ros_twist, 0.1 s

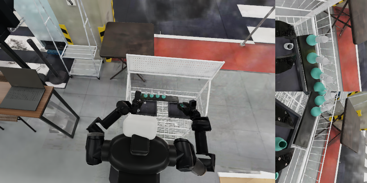R 511 -372 101, 76 29 -59, 35 -94 -1, 49. L 527 15 94, 67 -13 -73, -20 -98 0, 33. Camera -101 12 1335, 50 2 -87, 7 -100 2

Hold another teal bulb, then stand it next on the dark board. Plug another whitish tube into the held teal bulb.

right_twist: {linear: {x: -0.011, y: -0.028, z: -0.001}, angular: {x: -0.01, y: 0.00, z: -0.03}}
right_gripper: {position: 0.050}
left_twist: {linear: {x: 0.000, y: 0.000, z: 0.000}, angular: {x: 0.00, y: 0.00, z: 0.00}}
left_gripper: {position: 0.035}
